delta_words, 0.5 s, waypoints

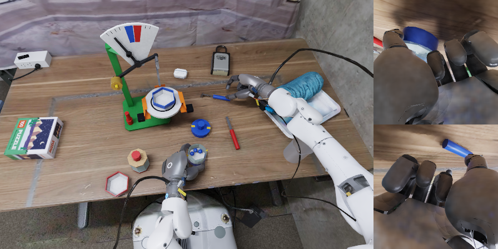R 175 735 584, -54 83 9, -16 0 -99, 33, tips -45 -144 236, -44 -187 237, -14 -136 142, 7 -136 145, 23 -142 130. L 34 773 305, 53 74 41, -61 0 79, 62, tips -43 129 233, -44 207 234, -12 139 144, 10 141 147, 28 145 133. Camera 788, 0 86 50, 100 0 0

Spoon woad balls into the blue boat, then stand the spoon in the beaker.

R left 4 down 6 away 2 tipaway 0 close 1m500500500l500500500 L right 0 close 43t500500500i500500500
